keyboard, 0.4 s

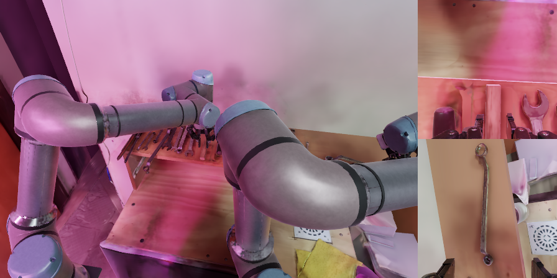R 571 535 602, 8 85 52, -33 52 -79, 88. L -24 695 813, 0 100 -2, -99 0 15, 29. Camera 1029, 0 63 77, 100 0 0

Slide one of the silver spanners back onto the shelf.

L> a76 r2 s5 e1 x1
